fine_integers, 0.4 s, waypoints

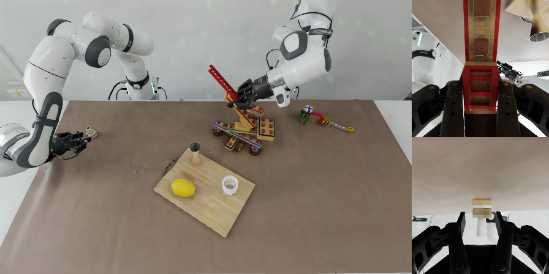R 412 -575 36, -73 48 -49, -55 -84 0, 49. L 406 56 250, -12 -77 -63, 99 -16 0, 32. Camera 1043 -50 897, -59 1 -81, 1 100 1
41195,-57504,3551,-23870,7090,13884,4909,40649,5614,24958,18418,15744,-8772,3223

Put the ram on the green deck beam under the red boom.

40817,-57444,3899,-23759,7275,13723,4938,40645,5608,24964,18425,15735,-8761,42
